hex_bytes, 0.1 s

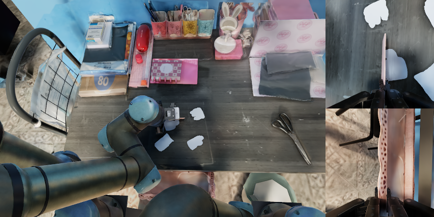R 34 919 76, -1 67 74, 3 -74 67, 11. L -87 817 363, 8 95 31, 3 31 -95, 2. Camera 863, -9 89 45, 99 10 0

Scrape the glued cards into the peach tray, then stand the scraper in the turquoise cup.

800800800800800800FFF80583D7EC800800800FFF
